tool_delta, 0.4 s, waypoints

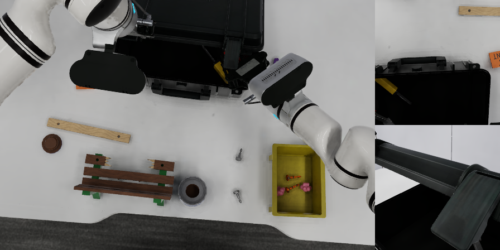R 83 854 339, -50 51 70, 81 -1 59, 18. L -93 739 339, 4 96 29, -99 0 13, 32. Camera 975, 0 97 23, 100 0 0

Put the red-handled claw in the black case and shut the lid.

R504497517501501501482 L500499500500500500468
